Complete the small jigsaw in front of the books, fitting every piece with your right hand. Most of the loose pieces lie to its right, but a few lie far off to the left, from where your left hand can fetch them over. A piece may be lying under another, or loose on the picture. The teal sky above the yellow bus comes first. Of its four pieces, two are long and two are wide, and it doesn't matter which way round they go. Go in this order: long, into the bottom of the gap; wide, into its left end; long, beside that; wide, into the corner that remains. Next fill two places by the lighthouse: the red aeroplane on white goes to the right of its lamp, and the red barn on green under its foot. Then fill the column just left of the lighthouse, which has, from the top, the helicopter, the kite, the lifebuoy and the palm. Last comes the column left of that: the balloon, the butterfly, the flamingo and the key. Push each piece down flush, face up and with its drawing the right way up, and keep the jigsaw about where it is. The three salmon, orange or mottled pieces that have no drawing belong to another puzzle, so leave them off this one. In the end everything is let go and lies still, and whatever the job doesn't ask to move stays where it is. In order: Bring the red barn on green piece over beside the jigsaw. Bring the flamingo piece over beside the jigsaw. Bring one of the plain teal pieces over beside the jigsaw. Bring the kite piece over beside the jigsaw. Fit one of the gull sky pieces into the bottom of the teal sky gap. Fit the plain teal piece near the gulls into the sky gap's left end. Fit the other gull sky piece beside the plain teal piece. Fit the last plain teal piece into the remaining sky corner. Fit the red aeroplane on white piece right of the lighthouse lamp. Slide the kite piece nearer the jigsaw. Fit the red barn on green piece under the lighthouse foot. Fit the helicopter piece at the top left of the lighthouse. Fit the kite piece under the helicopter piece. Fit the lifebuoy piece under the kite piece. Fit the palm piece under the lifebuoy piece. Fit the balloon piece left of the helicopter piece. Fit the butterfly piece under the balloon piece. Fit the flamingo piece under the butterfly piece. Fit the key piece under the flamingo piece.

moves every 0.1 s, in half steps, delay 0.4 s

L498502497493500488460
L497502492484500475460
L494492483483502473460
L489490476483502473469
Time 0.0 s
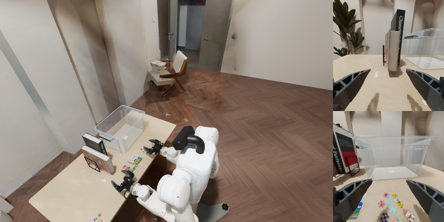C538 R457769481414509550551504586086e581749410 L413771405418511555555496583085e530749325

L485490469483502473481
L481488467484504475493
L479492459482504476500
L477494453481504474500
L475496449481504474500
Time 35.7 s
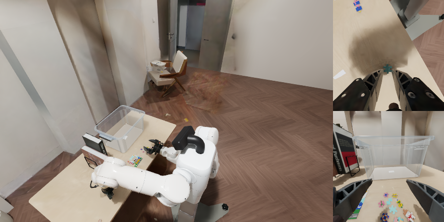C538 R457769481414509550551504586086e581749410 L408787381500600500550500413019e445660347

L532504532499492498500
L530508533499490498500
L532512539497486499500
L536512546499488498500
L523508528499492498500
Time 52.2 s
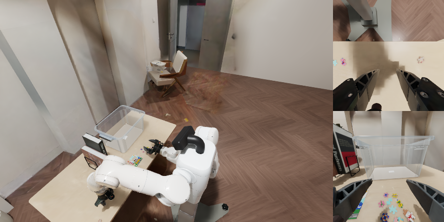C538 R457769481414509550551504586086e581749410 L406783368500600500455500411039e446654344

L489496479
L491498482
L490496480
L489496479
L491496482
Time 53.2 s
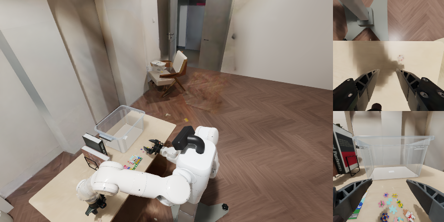C538 R457769481414509550551504586086e581749410 L398779354500600500455500411039e446654336

L501502494
hold
hold
hold
hold
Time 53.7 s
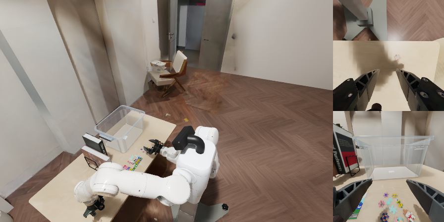C538 R457769481414509550551504586086e581749410 L397778352500600500455500410039e446654335

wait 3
R500502500494494487460
R499502498488488474460
R499492503488482474460
R496490505489478476471
R496490509494478475483
R495488508495476477494
R495490508496474479500
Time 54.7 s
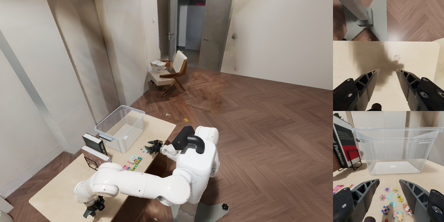C538 R457771480413524544546503589046e582749413 L397779351500600500456500410039e446654335

R495492510498474478500
R494496509499472477500
R493498507499472477500
R494502506501472478500
R493502507502472480500
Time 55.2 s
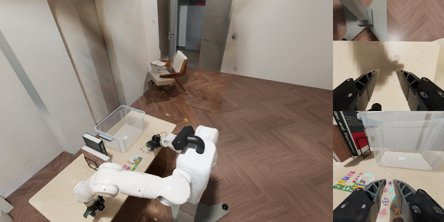C538 R457772480414547521525502597024e582749429 L397779351500600500456500410039e446654335

R495504508502472477500
R494504506502470477500
R493504507503470479500
R495506508504472481500
R496508509507470481500
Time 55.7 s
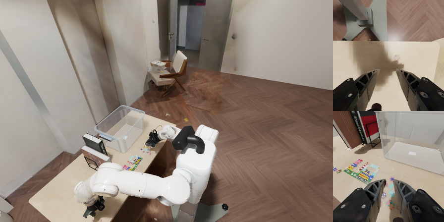C538 R456773480423564499499501600024e577743451 L397779351500600500456500410039e446654335

R495510508509468480500
R495508510509470480500
R494508509510470482500
R494508509511470484500
R495510508511470484500
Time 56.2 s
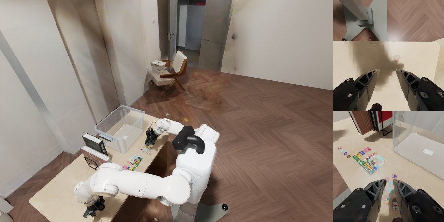C538 R455775480439577481472501596024e569731469 L397779351500600500456500410039e446654335

R495510508511468484500
R493510504511468484500
R493510504512468485500
R493510504513468487500
R494510506514470489500e452464507
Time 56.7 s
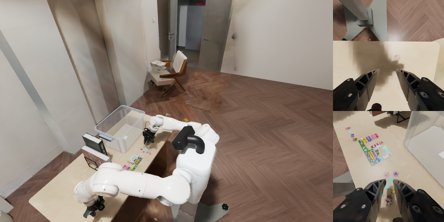C538 R455778482459587474446500584024e557721477 L397779351500600500456500410039e446654335

R495510503514470489500e456464504
R497512507516468488500
R496512505516466488500
R496510505515466490500
R495510503515468493500
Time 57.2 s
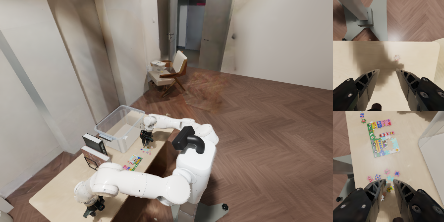C538 R454781482478594474424499565024e544714479 L397779351500600500456500410039e446654335

R498510504515468493500e472474497
R498510504516468492500e473472498
R498508508520468494500
R496510505517468497500
R497510502515466498500
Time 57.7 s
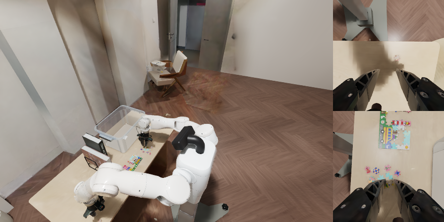C538 R453784484491598482409499541024e534710477 L397779351500600500456500410039e446654335

R497508502518466498500
R496506500512464500500
R493506497503462501500e489480502
R497506502500464500500e489478502
R501504509502466499500
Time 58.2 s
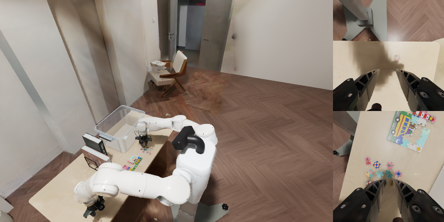C538 R453786485499600495401500512024e529706476 L397779351500600500456500410039e446654335

R499504503502464499500
R498504504502462499500
R497502502500464500500
R499502503501466502500
R499500503501480502500
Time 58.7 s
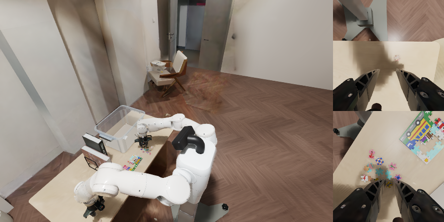C538 R452788485500600499403500475024e527703476 L397779351500600500456500410039e446654335

hold
hold
hold
hold
R501506502502500499506
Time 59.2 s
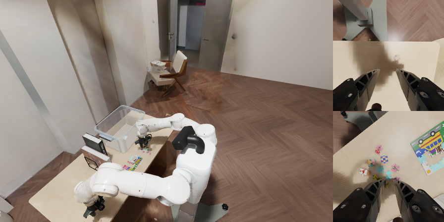C538 R452789485500600500413500451024e527702476 L397779351500600500456500410039e446654335

R500514500502500499506
R501512497
R502514496500500500491
R502516499500500500491
R503518498499500498495
R502514496
R502514496
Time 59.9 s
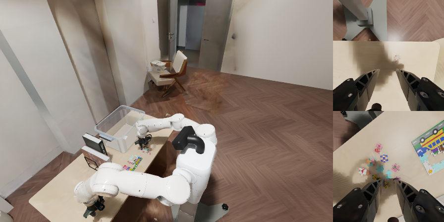C538 R452790485500600501413500451027e526702476 L397779351500600500456500410039e446654335

R503510498
R503506498
R501504497
R501504497
R501504497
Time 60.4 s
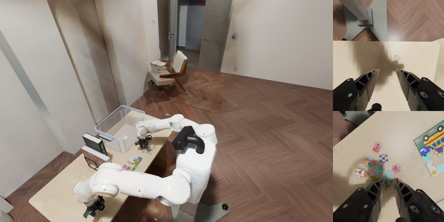C538 R452793485500600500413500451021e526703475 L397779351500600500456500410039e446654335

hold
hold
hold
hold
hold
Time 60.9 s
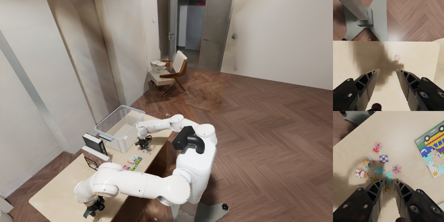C538 R452794485500600500413500451021e526704475 L397779351500600500456500410039e446654335

R500502500
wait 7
R500502500
hold
hold
hold
hold
hold
hold
R502502499500500500489
R502502499500500500489
R502502499500500500494
hold
hold
hold
R500502500500500500507
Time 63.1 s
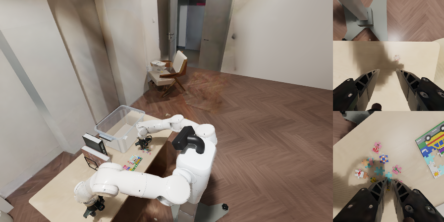C538 R452794485500600500413500451013e525704475 L397779351500600500456500410039e446654335

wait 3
R498494501
R497486502
R497484502
R495484503
R487480491500488500500
R480474480500474500500
R468474461501468502500
R462476451501466502500
R455484441501468502500
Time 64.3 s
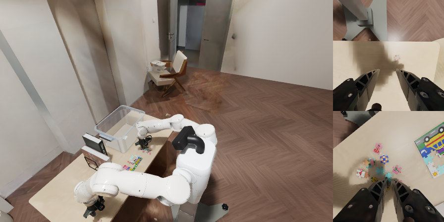C538 R452793484501600500414501449013e525703474 L397779351500600500456500410039e446654335

R456490445501472502500
R471494462501480502500
R475498471501482502500
R476502473500482500500
R475502471500484500500
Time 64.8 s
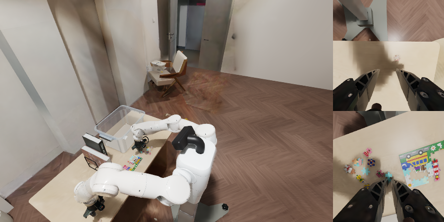C538 R445789473501600500431500428013e520702471 L397779351500600500456500410039e446654335

R480502480501488502500e479488482
R486502485501486502500e483486487
R489500493503484501500
R488500496503486501500
R489500493501488502500
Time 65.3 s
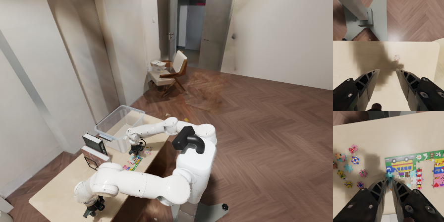C538 R439791464500600499444500417013e514702465 L397779351500600500456500410039e446654335

R491500494500490500500
R494504499
R496508500
R499506503e493490497
R498500501e494488499
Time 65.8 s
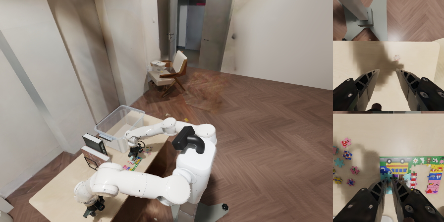C538 R437792461500600500454500411013e511701462 L397779351500600500456500410039e446654335

R498496504
R498496504
R498496504
R498496504
R497496502
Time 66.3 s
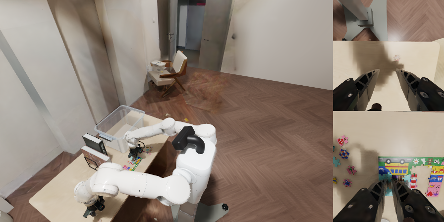C538 R437794460500600500456500410013e510700460 L397779351500600500456500410039e446654335

R497496502
hold
hold
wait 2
Re490472499
Re479446492
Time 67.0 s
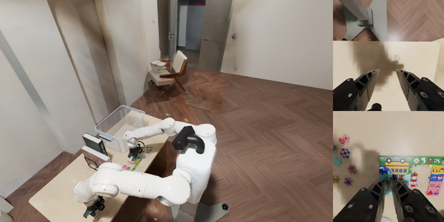C538 R436793461500600500456500410013e509700460 L397779351500600500456500410039e446654335

R502498515507498500500e482454490
R501500513
R493496497
R493496493
R493496493
R493496493
R493496493
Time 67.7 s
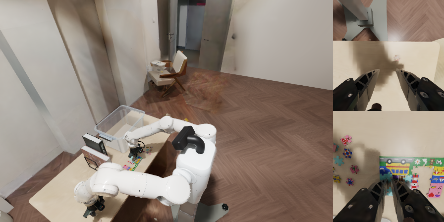C538 R437794462501600502457502410013e507694459 L397779351500600500456500410039e446654335

R494496494
R495496496
R496498498
hold
hold
hold
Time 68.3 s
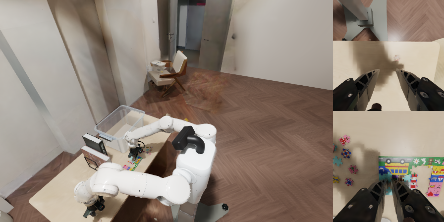C538 R437794461500600501456501410013e506693459 L397779351500600500456500410039e446654335

hold
R501498502
R503496505497502499500
R503498505
R500502504
hold
R502504496
R502502496
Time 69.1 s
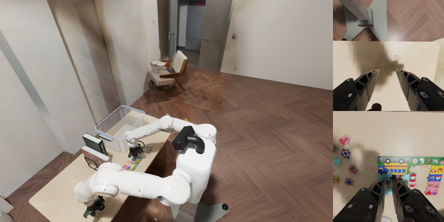C538 R437793461500600500455500411013e506693459 L397779351500600500456500410039e446654335

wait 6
R501502502
R501502502503498501500
hold
hold
R500498504
hold
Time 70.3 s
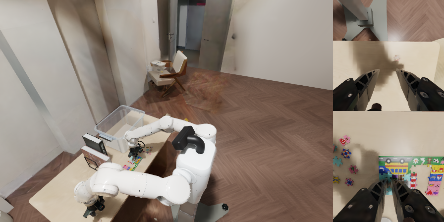C538 R437793461500600500455500411013e506693459 L397779351500600500456500410039e446654335

hold
hold
hold
R499500498
hold
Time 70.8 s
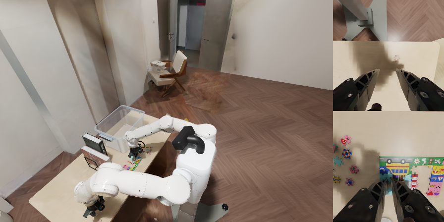C538 R437794462500600500456500410013e507693460 L397779351500600500456500410039e446654335

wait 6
R498500501500502500514
R498500501500502500505
hold
hold
hold
hold
hold
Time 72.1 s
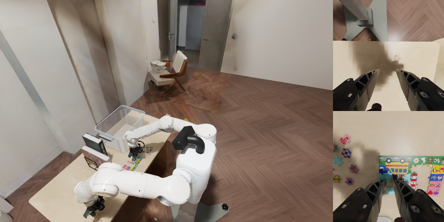C538 R436793461500600501455501410021e507692459 L397779351500600500456500410039e446654335

R500498500
R500494500
R500494500498500501481
R497496502498500501481
R497498502500500500494
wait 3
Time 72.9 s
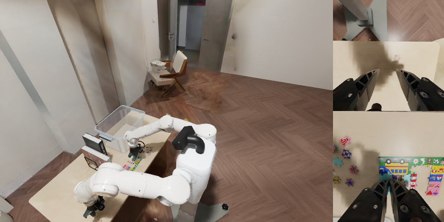C538 R437793461500600500455500411003e507692460 L397779351500600500456500410039e446654335

R502504499
R504508500
R504506500
R503504501
hold
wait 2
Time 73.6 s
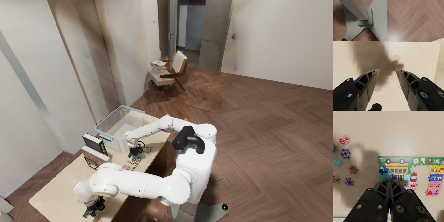C538 R437794461500600500455500411000e507693459 L397779351500600500456500410039e446654335

hold
R497492502
R495484503
R500480507500484500529
R505482508500470500529
R517484515500466500519
R523482521500464500500
R530482528500466500500e517456527
R533482529500466500500e516450525
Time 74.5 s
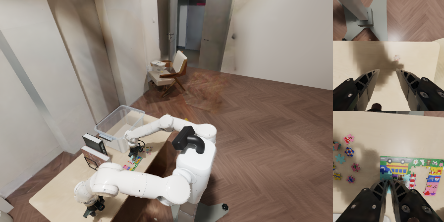C538 R437792462500600500462500407017e507691461 L397779351500600500456500410039e446654335

R538484542504464500500
R540490541500466500500
R541496538500466500500
R539500539500466500500e509456506
R523500521500480500500e492460491
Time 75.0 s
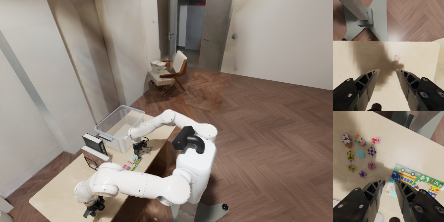C538 R443789466500600499491499400027e511684466 L397779351500600500456500410039e446654335

R522500531506482498500
R521504522502476499500
R521506522502478499500
R516506518500480500500
R513506513500482500500e496488493
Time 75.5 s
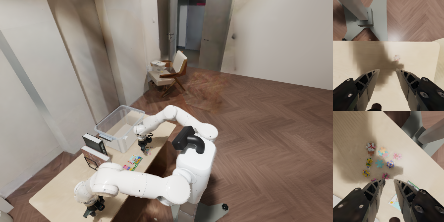C538 R452789476499600499521500402027e515676471 L397779351500600500456500410039e446654335

R511504514502486499500e493488493
R510502512502484499500
R505502508500490500500
R504504507500486500500
R504506510501476502500
